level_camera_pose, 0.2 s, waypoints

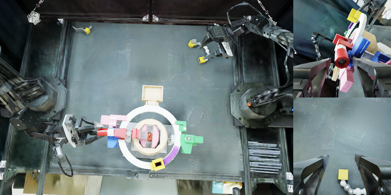R 243 900 458, -69 70 -21, -29 0 96, 45. L -156 778 101, 100 -2 -5, -1 90 -43, 41. Camera 1008, 0 96 27, 100 0 0
R561725364431570479471500596045 L461694275600498495499590457041

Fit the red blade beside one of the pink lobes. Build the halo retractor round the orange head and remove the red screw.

R574733368439579494479491597046 L461694274600498494496554416042
